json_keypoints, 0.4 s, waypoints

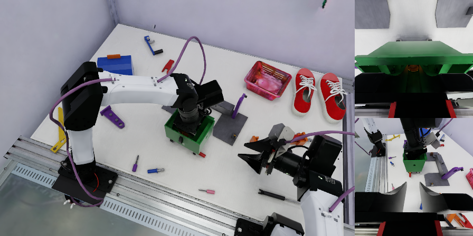R 185 -161 163, 26 95 -19, 96 -26 1, 38. L 227 28 75, 23 -6 -97, -22 -98 1, 30. Camera -153 -67 800, 50 17 -85, 33 -94 1
{"right": {"points": [154.0, -275.1, 185.6, 157.4, -153.9, 163.1, 212.9, -169.0, 163.5]}, "left": {"points": [198.7, 35.7, 191.3, 221.3, 4.0, 75.1, 232.2, 52.6, 74.6]}}

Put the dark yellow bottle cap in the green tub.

{"right": {"points": [154.2, -275.1, 185.8, 157.9, -153.9, 163.3, 213.0, -169.0, 163.7]}, "left": {"points": [200.5, 33.5, 189.1, 229.5, 15.3, 73.7, 233.9, 34.8, 73.5]}}
